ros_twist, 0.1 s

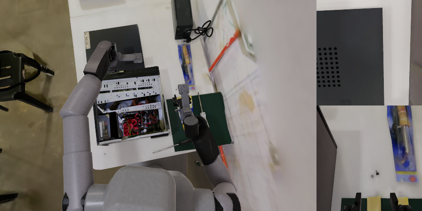R 439 -118 98, 68 13 -72, 18 -98 0, 42. L 580 243 34, 1 7 -100, -98 -20 -2, 59. Camera 167 -18 1154, 20 1 -98, 5 -100 0

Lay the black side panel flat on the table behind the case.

right_twist: {linear: {x: 0.000, y: 0.000, z: 0.000}, angular: {x: 0.00, y: 0.00, z: 0.00}}
right_gripper: {position: 0.043}
left_twist: {linear: {x: -0.029, y: 0.133, z: 0.123}, angular: {x: 0.00, y: -0.16, z: 0.02}}
left_gripper: {position: 0.058}
